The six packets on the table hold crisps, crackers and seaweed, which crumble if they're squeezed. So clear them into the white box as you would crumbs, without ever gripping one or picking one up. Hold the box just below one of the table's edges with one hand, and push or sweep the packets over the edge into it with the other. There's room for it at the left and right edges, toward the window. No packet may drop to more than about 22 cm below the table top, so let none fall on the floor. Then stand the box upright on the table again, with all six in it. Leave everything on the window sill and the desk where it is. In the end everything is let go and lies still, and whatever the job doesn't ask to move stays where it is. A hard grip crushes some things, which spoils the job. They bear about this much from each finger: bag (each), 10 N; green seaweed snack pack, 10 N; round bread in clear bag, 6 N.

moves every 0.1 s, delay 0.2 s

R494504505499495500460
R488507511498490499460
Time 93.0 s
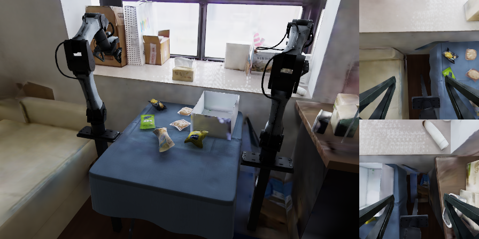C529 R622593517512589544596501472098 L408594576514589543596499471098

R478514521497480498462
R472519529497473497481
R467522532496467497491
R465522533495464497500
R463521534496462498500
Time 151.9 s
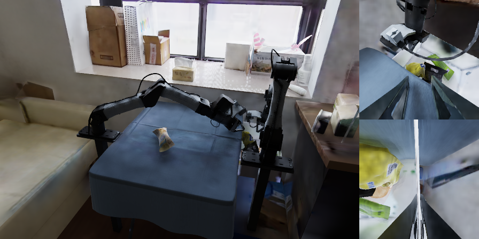C529 R609683539479596518526488596004 L580662519580554527533500405045

L454437490498502505500
L441419483497501505500
L436414479496501502500
L426433472495502503500
L419457471495502506500
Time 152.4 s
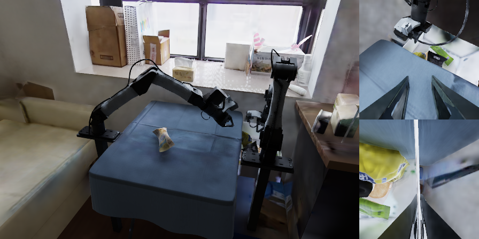C529 R609683539479596518526488596004 L563653517572565527532504405045

L413478473495501509500
L412486475495501509500
L412485475494500508500
L413482476494500508500
L413482476494499507500
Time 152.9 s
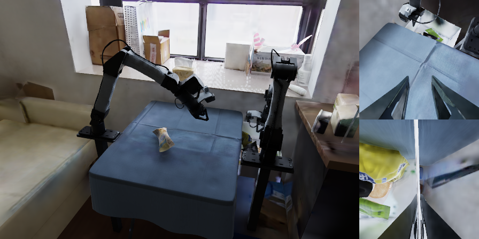C529 R609683539479596518526488596004 L527641505561576521527504404045

L414485476494499507500
L413489476494499507500
L414491477495498507500
L419494478495498507500
L426496480495497506500
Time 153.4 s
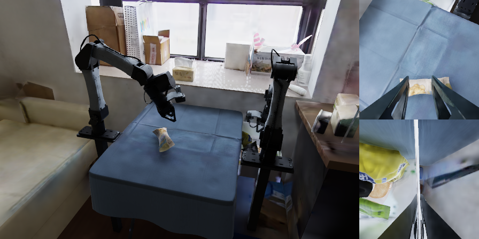C529 R609683539479596518526488596004 L489636493548587515523504403045

L450509486496495504500
L471520491497494502500
L491530497498494501500
L502532499499496500500
L503524502
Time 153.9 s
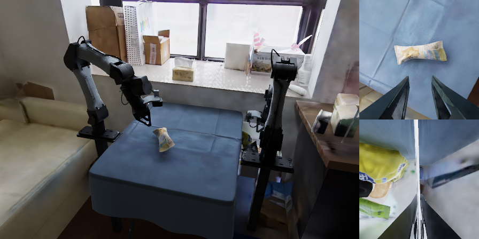C529 R609683539479596518526488596004 L466637484540591510522501402045

L498516505502498502500
L496508505
L497505505
L497505505
L497505505
